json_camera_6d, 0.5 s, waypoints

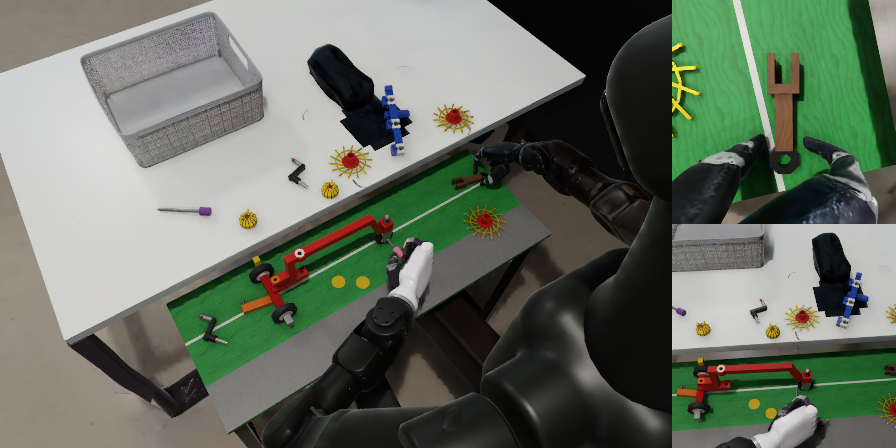R 359 -116 1273, -30 60 75, -32 -80 51, 32, tips 1 86 168, -1 136 184, -14 93 121, -32 100 124, -51 106 119. L 129 60 1036, -39 -43 81, 90 -37 23, 13, tips -3 104 161, -4 143 167, 12 111 112, 28 109 113, 48 110 110. Camera 882, 0 -55 -84
{"right": {"position": [0.359, -0.116, 1.273], "rotation": [-0.899, 0.088, -0.428, -0.320, -0.798, 0.510], "gripper": 0.032, "thumb": [0.001, 0.086, 0.168], "index": [-0.001, 0.136, 0.184], "middle": [-0.014, 0.093, 0.121], "ring": [-0.032, 0.100, 0.124], "little": [-0.051, 0.106, 0.119]}, "left": {"position": [0.129, 0.060, 1.036], "rotation": [-0.198, -0.823, -0.532, 0.900, -0.367, 0.234], "gripper": 0.013, "thumb": [-0.003, 0.104, 0.161], "index": [-0.004, 0.143, 0.167], "middle": [0.012, 0.111, 0.112], "ring": [0.028, 0.109, 0.113], "little": [0.048, 0.110, 0.110]}}

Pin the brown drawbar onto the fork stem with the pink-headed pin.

{"right": {"position": [0.357, -0.115, 1.274], "rotation": [-0.900, 0.084, -0.428, -0.318, -0.797, 0.513], "gripper": 0.000, "thumb": [0.001, 0.092, 0.166], "index": [-0.001, 0.128, 0.182], "middle": [-0.014, 0.093, 0.121], "ring": [-0.032, 0.100, 0.124], "little": [-0.051, 0.106, 0.119]}, "left": {"position": [0.129, 0.059, 1.036], "rotation": [-0.198, -0.824, -0.532, 0.900, -0.367, 0.234], "gripper": 0.000, "thumb": [-0.003, 0.104, 0.162], "index": [-0.004, 0.143, 0.167], "middle": [0.012, 0.111, 0.112], "ring": [0.028, 0.109, 0.113], "little": [0.048, 0.110, 0.110]}}
